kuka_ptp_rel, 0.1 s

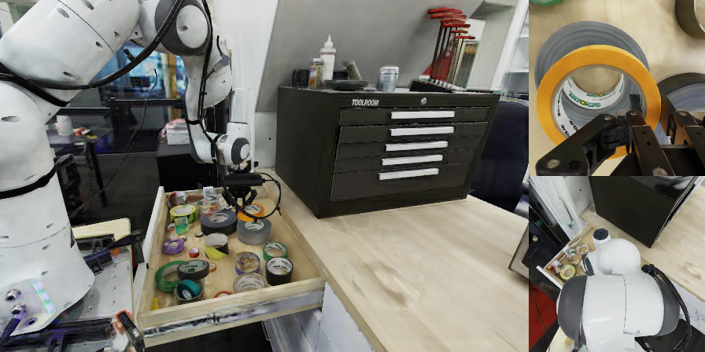R joints 13 44 14 -114 -24 157 -26, 511 284 -41, 0 1 -100, -94 33 1, 18. Camera 177 -537 448, 44 82 -36, 88 -47 2

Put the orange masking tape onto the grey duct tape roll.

PTP_REL {A1 0.07, A2 0.93, A3 -0.30, A4 0.39, A5 -0.31, A6 0.61, A7 0.11}
GRIP(0.0)
